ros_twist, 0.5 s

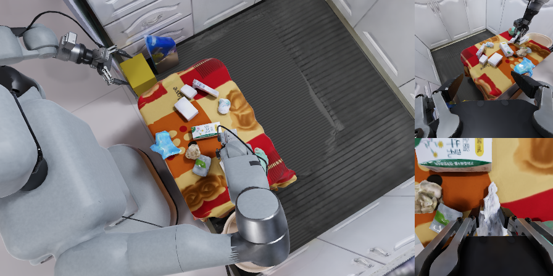R 426 -86 548, 6 17 -98, 95 -32 0, 38. L 252 330 728, 65 -43 -62, -55 -83 0, 100. Camera 269 -211 1700, 10 18 -98, 87 -50 0

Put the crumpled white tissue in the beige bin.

right_twist: {linear: {x: 0.000, y: 0.001, z: 0.038}, angular: {x: 0.00, y: 0.00, z: 0.00}}
right_gripper: {position: 0.029}
left_twist: {linear: {x: 0.000, y: 0.000, z: 0.000}, angular: {x: 0.00, y: 0.00, z: 0.00}}
left_gripper: {position: 0.100}
